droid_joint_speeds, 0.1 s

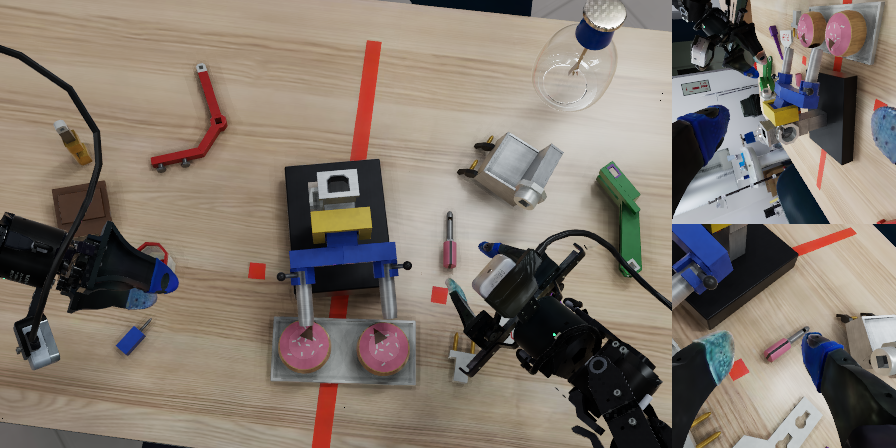R joints 0 45 -30 80 10 23 12, 299 -136 102, 61 62 -49, 77 -59 23, 42. L joints -21 -55 38 64 53 26 -86, 219 165 164, -7 -91 -41, 2 41 -91, 91. Camera 60 -25 895, 32 4 -95, 12 -99 0

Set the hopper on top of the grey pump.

[0.41, 0.10, -0.19, -0.12, -0.44, 0.19, -0.07, 0.53, 0.00, 0.00, 0.00, 0.00, 0.00, 0.00, 0.00, 0.00]
